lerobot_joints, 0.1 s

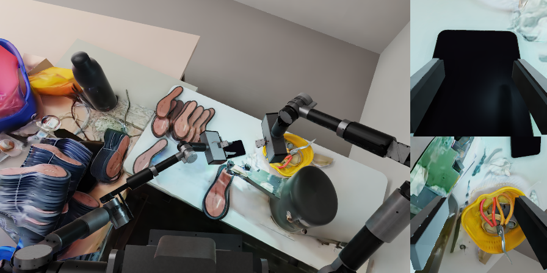R joints -132 -68 -54 101 -46 60 -55, 465 -253 328, 1 0 -100, 99 17 1, 44. L joints -117 -102 146 -63 -37 39 27, 574 -147 41, 26 -75 -61, -95 -33 0, 45. Camera 67 -25 1356, 39 1 -92, 6 -100 2
{"right_j1.pos": -132.3, "right_j2.pos": -68.0, "right_j3.pos": -53.5, "right_j4.pos": 100.6, "right_j5.pos": -46.2, "right_j6.pos": 59.8, "right_j7.pos": -54.8, "right_grip.pos": 54, "left_j1.pos": -117.3, "left_j2.pos": -102.1, "left_j3.pos": 145.6, "left_j4.pos": -63.1, "left_j5.pos": -37.2, "left_j6.pos": 39.1, "left_j7.pos": 26.9, "left_grip.pos": 55}

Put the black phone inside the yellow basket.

{"right_j1.pos": -132.3, "right_j2.pos": -68.0, "right_j3.pos": -53.5, "right_j4.pos": 100.6, "right_j5.pos": -46.2, "right_j6.pos": 59.8, "right_j7.pos": -54.8, "right_grip.pos": 54, "left_j1.pos": -121.9, "left_j2.pos": -109.8, "left_j3.pos": 144.8, "left_j4.pos": -49.3, "left_j5.pos": -41.3, "left_j6.pos": 34.6, "left_j7.pos": 32.2, "left_grip.pos": 56}
